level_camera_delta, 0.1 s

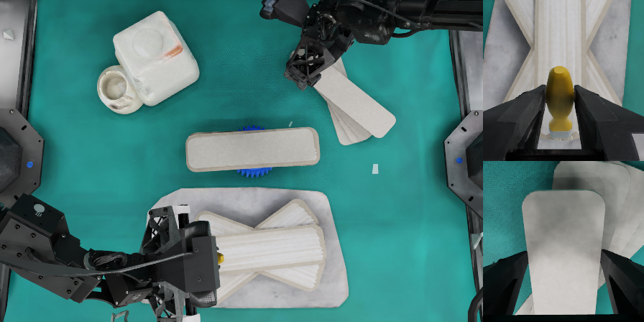R 145 772 337, 5 100 -3, 67 -1 74, 55. L -43 638 -16, 61 79 7, 11 0 -99, 20. Camera 811, 0 98 20, 100 0 0

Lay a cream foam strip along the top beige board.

R494488506502500504489 L500500500500500500488
